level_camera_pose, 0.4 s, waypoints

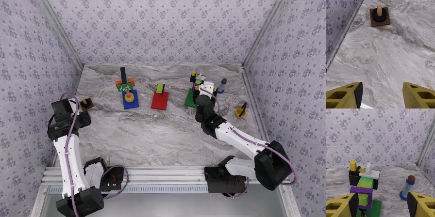R 203 710 530, 22 15 96, 97 -10 -21, 51. L -392 747 381, -23 79 57, 93 0 37, 43. Camera 957, -1 86 50, 100 1 0
R551677382522515596597490479051 L402687345477579557593500537043

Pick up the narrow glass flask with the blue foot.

R581690372536521591593494465051 L402687345478579557593500537042
